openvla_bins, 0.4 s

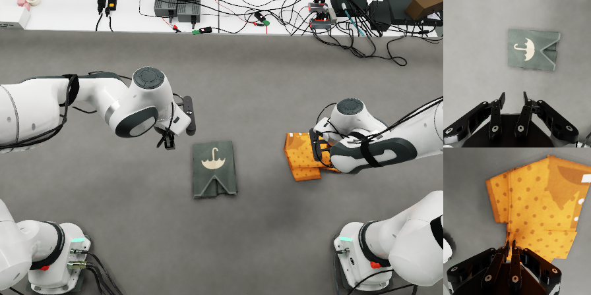R 440 58 1050, 21 50 84, 1 -86 51, 11. L -179 -29 937, -3 38 92, 18 91 -37, 50. Camera 1023, 3 -39 -92

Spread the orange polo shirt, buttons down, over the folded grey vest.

128 128 128 128 128 128 0 128 128 128 128 128 128 141
